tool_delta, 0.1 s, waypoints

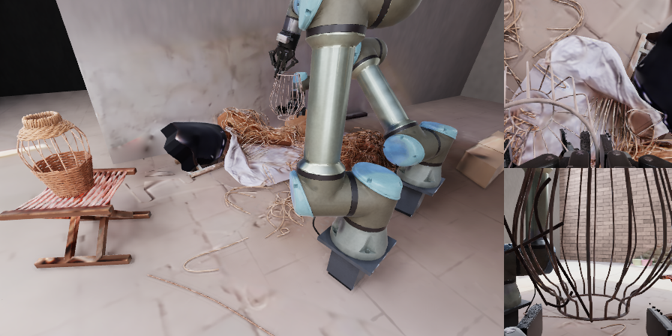R 173 341 1097, -34 -1 -94, -94 1 34, 87. L 112 160 1078, -26 96 13, -85 -29 44, 11. Camera 670, 0 50 86, 100 0 0

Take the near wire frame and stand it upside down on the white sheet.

R499501494500498500501 L500501500500499499490
